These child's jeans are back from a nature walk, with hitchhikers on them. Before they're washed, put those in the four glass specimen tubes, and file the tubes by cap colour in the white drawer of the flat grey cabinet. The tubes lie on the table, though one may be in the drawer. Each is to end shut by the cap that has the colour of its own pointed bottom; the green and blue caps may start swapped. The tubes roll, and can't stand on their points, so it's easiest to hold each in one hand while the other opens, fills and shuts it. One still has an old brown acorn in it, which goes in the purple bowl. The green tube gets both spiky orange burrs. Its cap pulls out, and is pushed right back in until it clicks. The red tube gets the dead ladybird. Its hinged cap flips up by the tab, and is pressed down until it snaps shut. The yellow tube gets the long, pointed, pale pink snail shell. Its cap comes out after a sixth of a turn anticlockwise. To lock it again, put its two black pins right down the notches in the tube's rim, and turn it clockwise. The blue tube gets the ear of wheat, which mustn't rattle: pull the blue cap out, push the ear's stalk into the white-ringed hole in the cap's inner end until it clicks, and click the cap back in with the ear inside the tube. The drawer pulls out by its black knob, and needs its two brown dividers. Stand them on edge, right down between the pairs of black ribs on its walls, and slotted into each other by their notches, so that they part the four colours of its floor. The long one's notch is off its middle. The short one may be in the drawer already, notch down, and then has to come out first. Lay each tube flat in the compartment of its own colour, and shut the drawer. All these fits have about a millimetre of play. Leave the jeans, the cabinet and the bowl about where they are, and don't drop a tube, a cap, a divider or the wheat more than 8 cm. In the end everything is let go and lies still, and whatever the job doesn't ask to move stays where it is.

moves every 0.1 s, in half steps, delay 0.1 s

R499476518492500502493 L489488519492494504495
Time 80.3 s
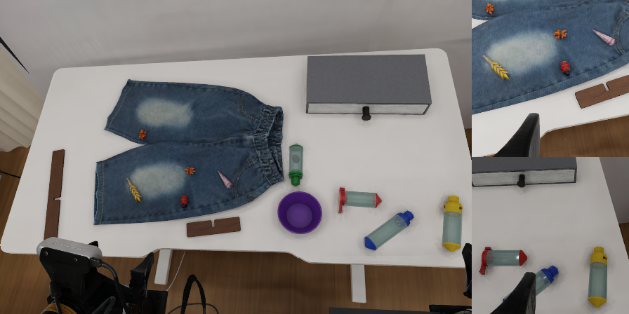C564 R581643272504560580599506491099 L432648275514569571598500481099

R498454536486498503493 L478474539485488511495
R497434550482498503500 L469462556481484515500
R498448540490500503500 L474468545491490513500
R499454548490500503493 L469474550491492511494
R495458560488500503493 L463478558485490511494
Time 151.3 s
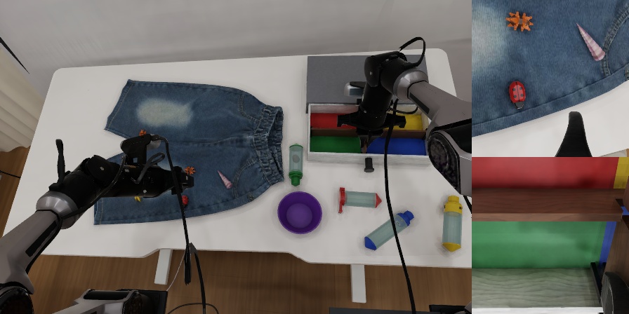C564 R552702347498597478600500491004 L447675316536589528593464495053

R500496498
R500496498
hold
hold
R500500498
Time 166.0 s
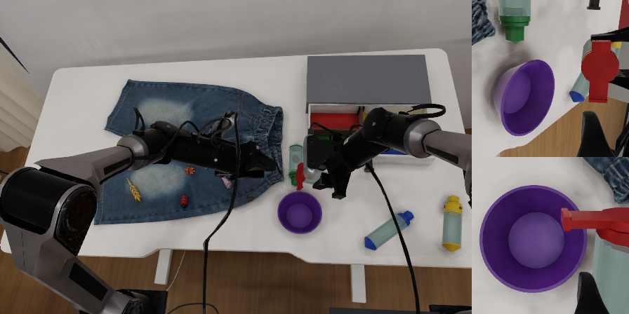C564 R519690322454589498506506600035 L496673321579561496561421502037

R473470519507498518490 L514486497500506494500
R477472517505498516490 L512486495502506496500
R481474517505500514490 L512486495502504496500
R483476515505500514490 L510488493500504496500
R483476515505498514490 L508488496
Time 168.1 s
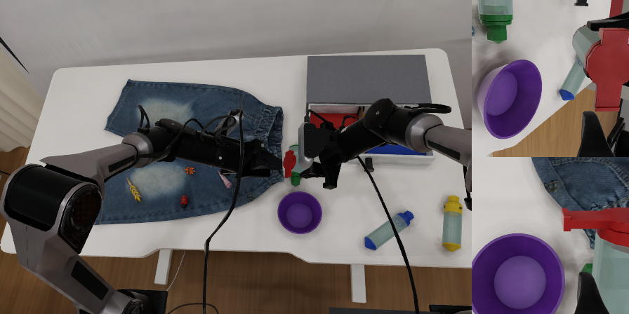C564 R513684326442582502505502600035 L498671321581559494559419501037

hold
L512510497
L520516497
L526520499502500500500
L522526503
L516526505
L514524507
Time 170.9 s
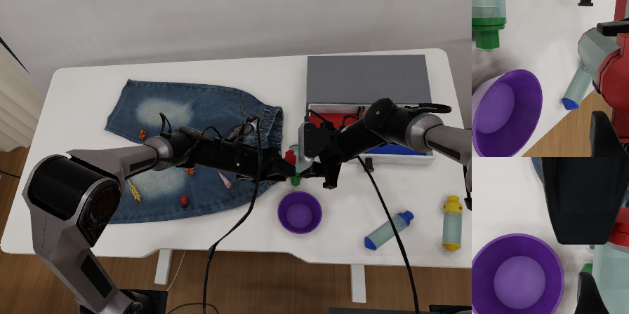C564 R513684326442582502505502600035 L505677320580559495559419500023

L500498500500500500492
L500498500500500500492
L500498500500500500492
L500498500500500500495
L500498500500502500495
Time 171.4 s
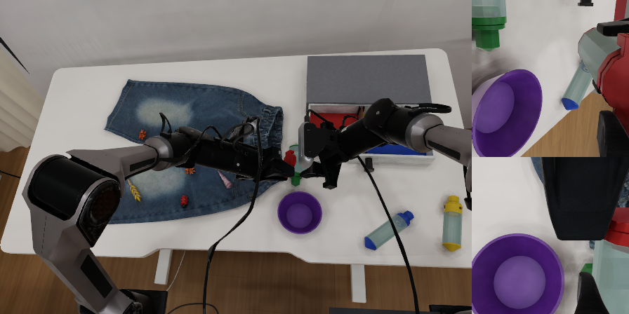C564 R513684327442582502505502600035 L505677320580559495559420500018

L500498500500502500506
hold
hold
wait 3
L490494503500500500509
L482488505
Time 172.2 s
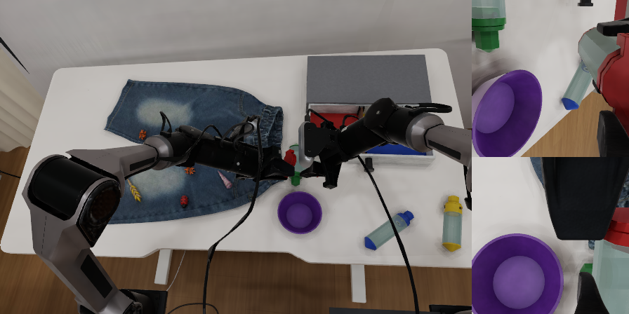C564 R513684327442581502505502600035 L505677320580560495560420500018

L474482509
L471478518
R504502502 L469476528
R508506502 L468476536
R506506502 L470478544504494500500
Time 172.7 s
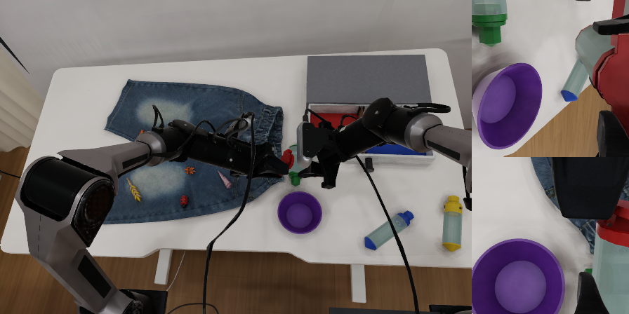C564 R512683327441581502505501600035 L501673322580559492559419499018

R506506500 L472480547504494500500
R502504496 L477484551504494500500
R500504494 L481488551
R500504494 L489494553
R498502492 L493498552
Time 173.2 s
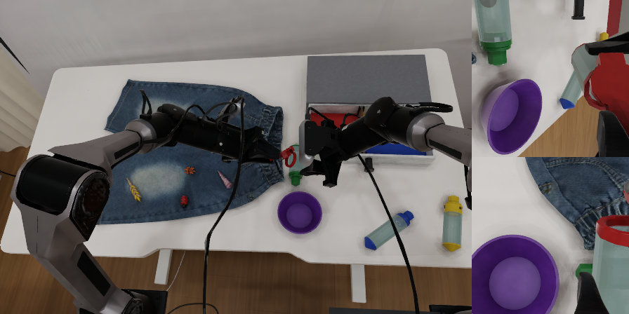C564 R514684328442582503507501600035 L498670330581559493559419498018

R496502492 L499502554
R496500494 L503504554
R494498496 L508508548
R494498496 L510510540
R494498496 L512512529
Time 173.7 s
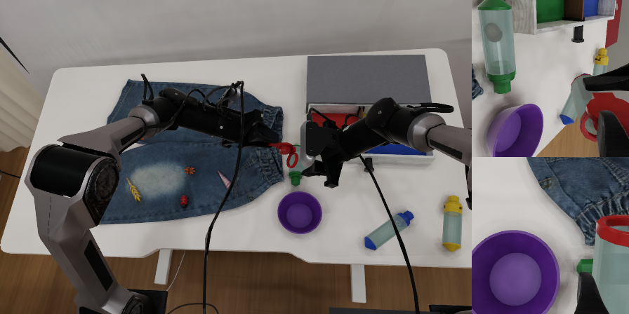C564 R514685327443582503507501600035 L499671339581559494559419499018

R494496498 L509510520
R494496498 L511510515
R494496498 L513512513
R496496500 L515512515
R496496502 L517514515
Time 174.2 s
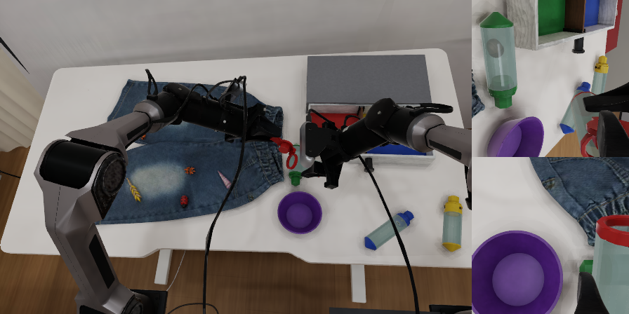C564 R514685326442582502506502600035 L500672342581559495559419499018

R498498504 L517512511
R500498504 L512510507
R500498504 L510508503
R500498504 L510508501
R500498504 L508506502
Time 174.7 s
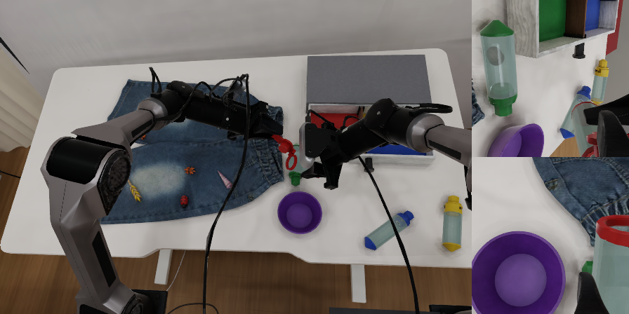C564 R514684326442582501505502600035 L501673343581559495559419499018

R500498504 L508506502
R500498504 L508506500
R500498504 L506506500
R500498504 L506504498
R500498504 L504504496
L502502496
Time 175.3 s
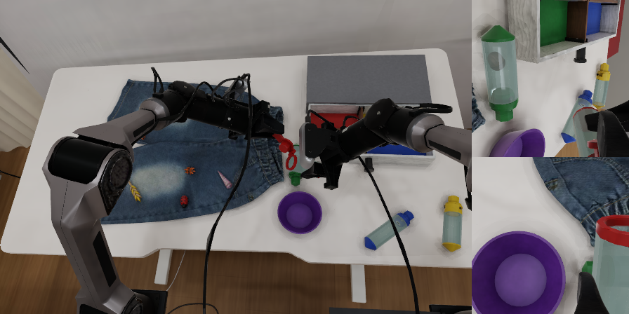C564 R514685326442582501505502600035 L501673344581559496559419499018

L502502496
R500498504 L502502494
R500498504 L502500496
R500498504 L500500496
R500498504 L500500496
L500500496
L500500496
L500500496
L500500496500502500516
L500500496500502500516
L498498500500500500509
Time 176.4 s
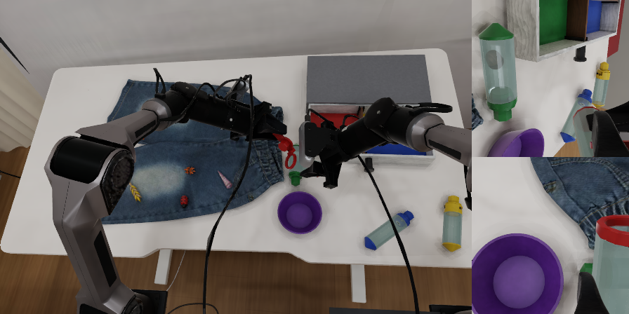C564 R513683328442581503506501600035 L503674342581559494559419499033

R504506494 L490496509
R504506492 L491496511
R504506492 L491496511
R504506494 L466478510
R504506494 L442460509
R504504494 L454464506
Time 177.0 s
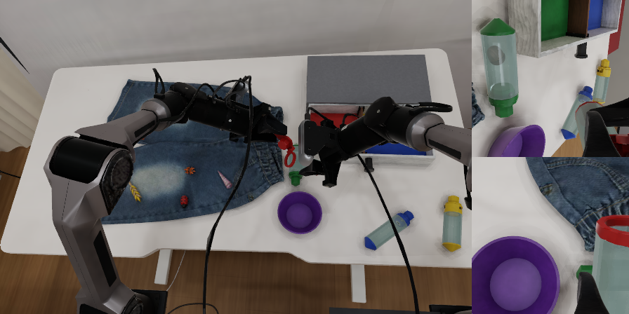C564 R513684327442581503506501600035 L499672343581559495559419499033

R504504496 L474476503
L496490498
L502492496
L502492498
L502494498
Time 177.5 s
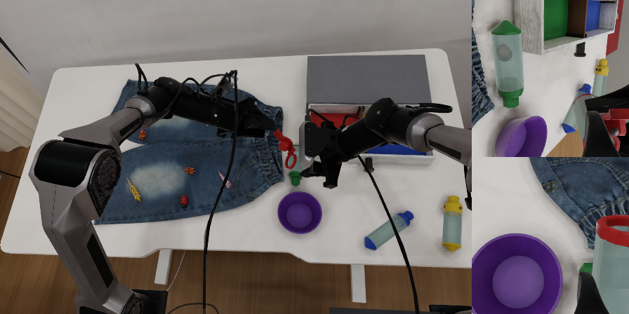C564 R513684327442581502506501600035 L495670344581559495559419499033

L502496498
hold
hold
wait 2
R505504510500512494490 L481520487497500514500
R511508517499524490490 L461540474493500526500
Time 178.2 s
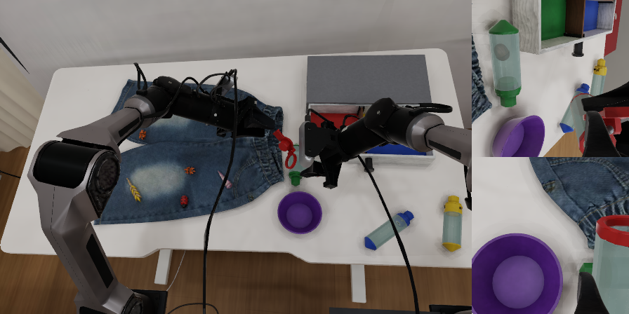C564 R514684327443582503508502600035 L494670342579561494561421500033

R513510521501528488490 L457544474491498528500
R515510525503532488490 L447548475494496532500
R515512527503534490490 L437550477496494534500
R515510527504532492490 L441546483498494532500
R514508529506532492490 L435546483498494534500
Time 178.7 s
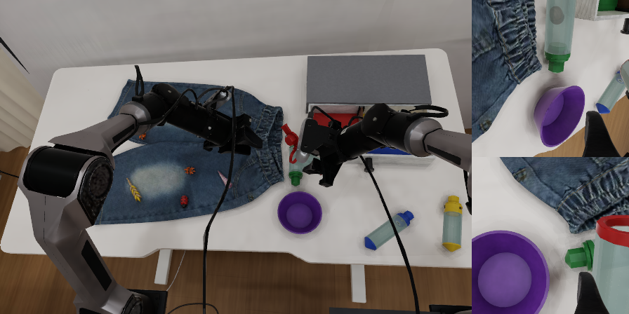C564 R517687331451586513527500596035 L485678335566575489575434504033

R516506531508536492490 L427544484500494536500
R514504529508532494490 L431540486500494534500
R512504531510534497490 L427538486502494534506
R512502533512536499490 L421538484504492536506
R510500532512534499490 L425534488504492534500
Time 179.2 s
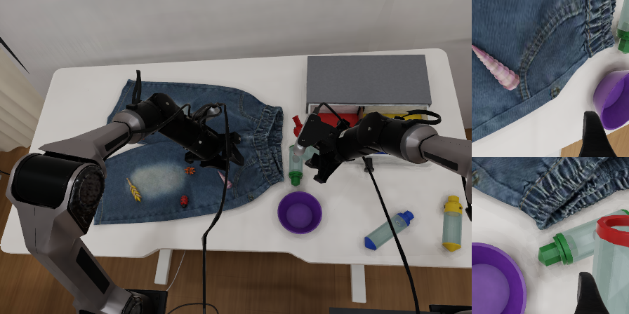C564 R519689335459587527548495588035 L472685328547587488588453506038

R508494536518530499490 L421532490506494534500
R506490540524528499490 L417530488508494536500
R506488540526524501490 L423528492510496532500
R504484542532518498490 L419526490510496534500
R504480544536514496490 L413522492512496535500
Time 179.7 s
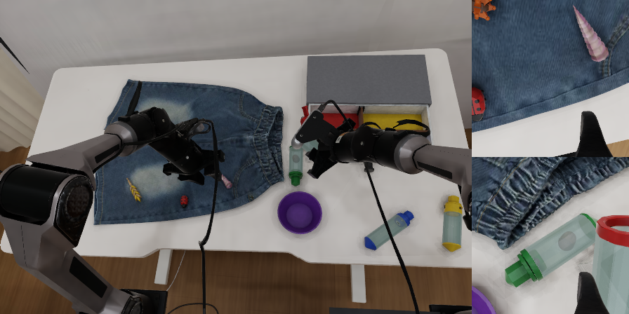C564 R521688341467583544562484577035 L458690323526596489596474506039

R504480540536510496490 L422518494512496531500
R502476536534514500490 L418516494516498533505
R502476534532518506490 L414512494518500533505
R500478530528516507490 L424510498518500529500
R495474526527520515490 L450506507513500517500
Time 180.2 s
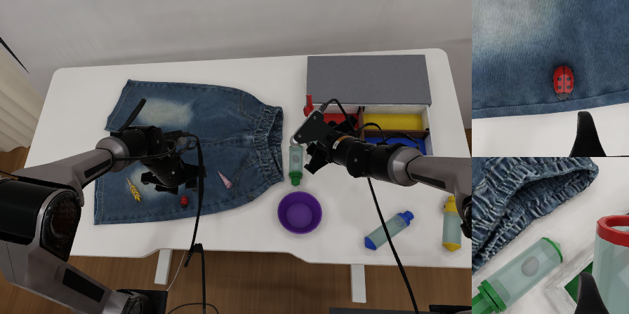C564 R521685346472572563569470566035 L441693318503600496600497504043

R491474522523524523490 L477504513510500507500
R485474519522524533490 L493502514508498502500
R479474515522522537490 L497502512506498500500
R474472509520518539490 L497502512
R470470506520516541490 L497502512
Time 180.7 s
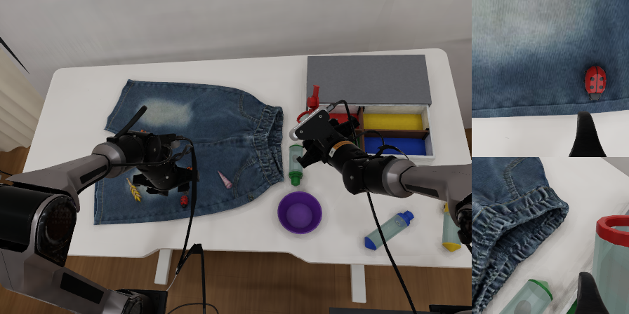C564 R518679349469556577585479549035 L439693319500600498600500504043

R466470502516512545490 L499500510
R464470498516510545490 L498502506
R461472490512504547490
R461472486512502547490
R461476482508498546490
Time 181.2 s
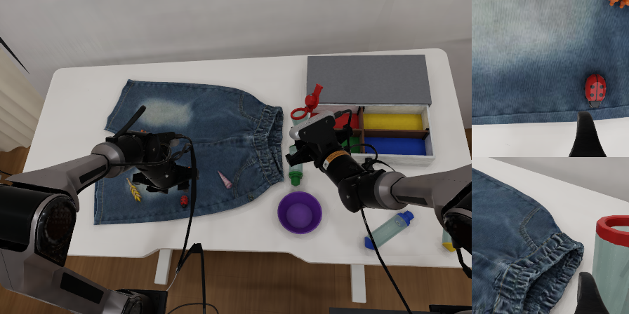C564 R512674347460539583590503543035 L439693320500600500600500505043

R465478482508498540490
R469482484506496534490
R480488491505498522490
R482490491505496518490
R484494491503496516490
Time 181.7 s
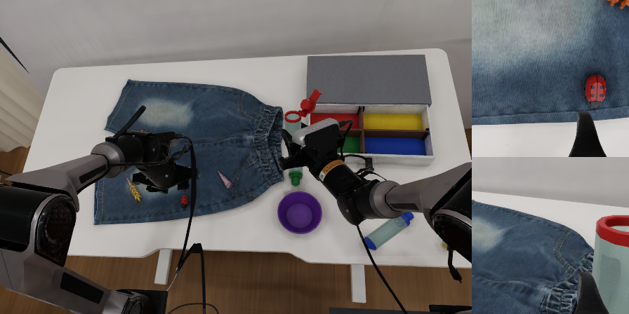C564 R508672344453531583588519543035 L439693320500600500600500505043

R481494487503496516490
R481494487503496518490
R481494487503496518490
R483494489503496516490
R488496493503496510490
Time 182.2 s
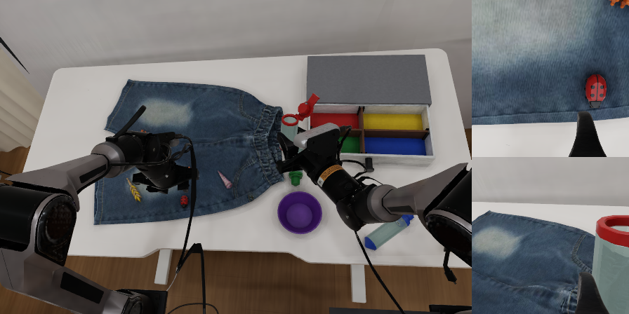C564 R505672342449526582585529544035 L439694320500600500600500505043

R492496496504496506490
R494498498
R496498500
hold
hold
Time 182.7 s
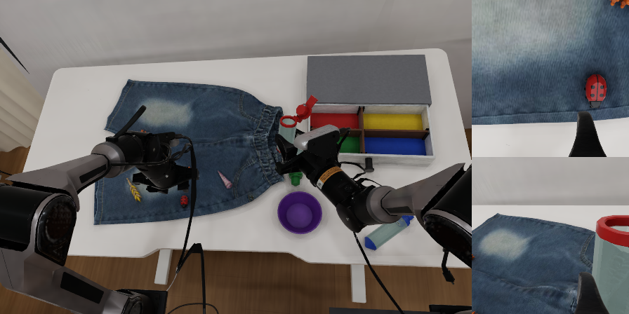C564 R504672341447525581584530545035 L439694320500600500600500505043

hold
hold
hold
hold
hold
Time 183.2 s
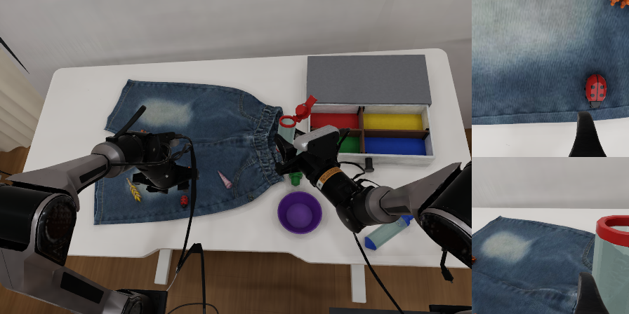C564 R504671341447524581584530546035 L439694320500600500600500505043

L500528500
L500550500
L498562500
L498552500
L500542502
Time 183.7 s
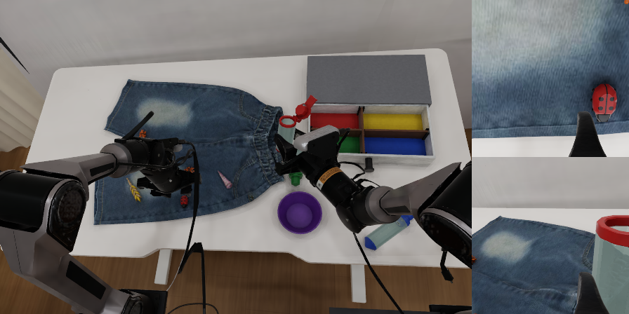C564 R504671341447524581584530546035 L438703319500600499600500505043

L500534502
L500530502
L500524502
L500520502
L500518500
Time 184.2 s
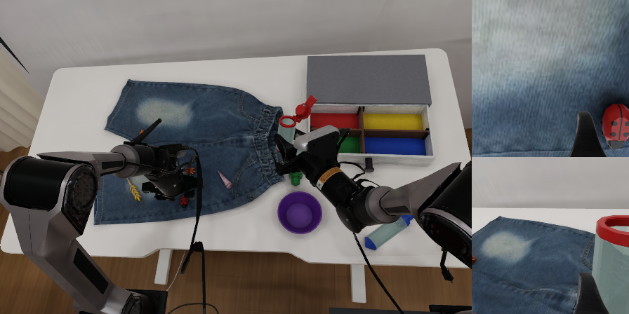C564 R504671341447524581584530546035 L438708320500600500600500505043

L500518500
L500520500
L500516500
L500508500
hold
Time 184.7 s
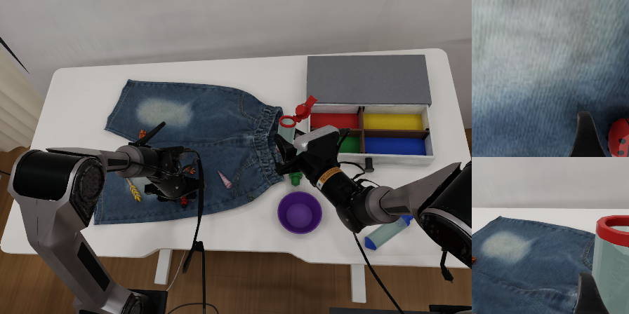C564 R504671341447524581584530546035 L438711320500600500600500505043

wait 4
L500502498500500502495
L500502498500500502495
L498502498500498500492
L498502498498500500492
L498502496498500500492
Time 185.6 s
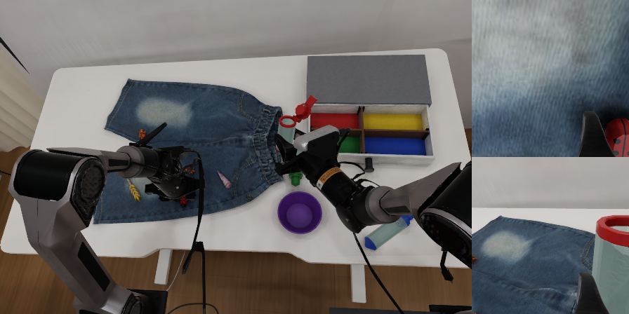C564 R504671341447524581584530546035 L439711320500600501600500505032

L500502496498500500492
L500502496498500500492
L500502496498500500492
L500502496498500500492
L500500496498500500492
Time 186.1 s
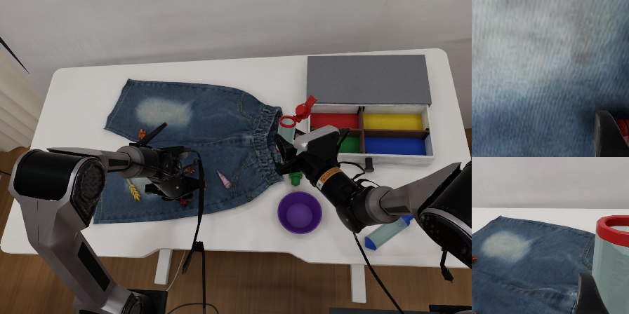C564 R504671341447524581584530546035 L439711320500600501600500505019

L500500498498500500492
L500500498498500500492
L500500500500500500495
L500500500500500500495
L500500500500500500506
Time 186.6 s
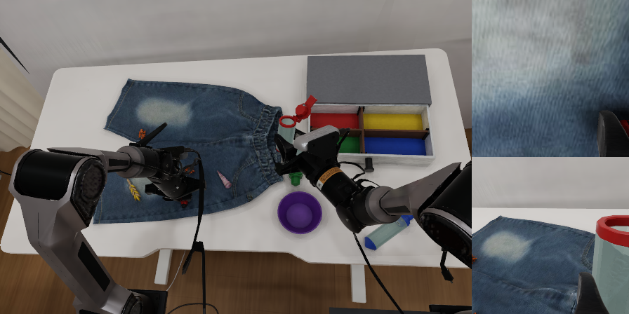C564 R504671341447524581584530546035 L439711320500600501600500505018

hold
hold
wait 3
R492502502497498510490 L500476500
R484504505491496520490 L500454500
R486500505493496520490 L500438500
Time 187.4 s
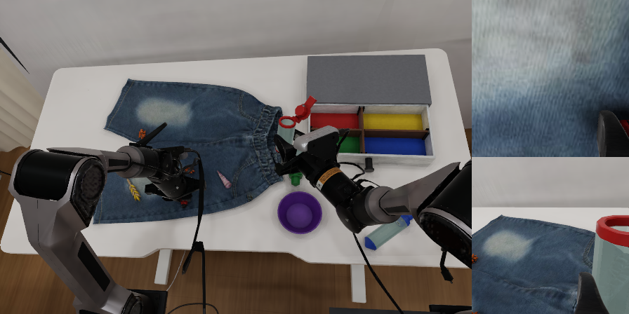C564 R502673340444524580581536546035 L438709319499600499600501505018

R494494506499500512490 L502428506
R500492506 L521424527510504495500
R500492506 L536422546516510491500
R500494506 L551422557519514487500
R500494506 L540440544515510489500
